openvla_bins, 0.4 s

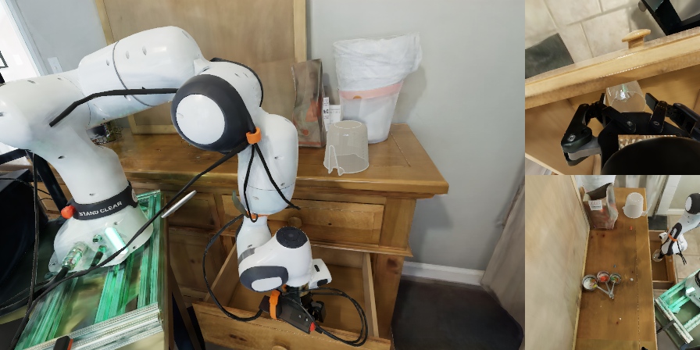R 113 421 764, 14 82 55, -85 -19 49, 87. Camera 352, -10 -88 -46

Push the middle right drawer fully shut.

124 89 102 118 127 132 255
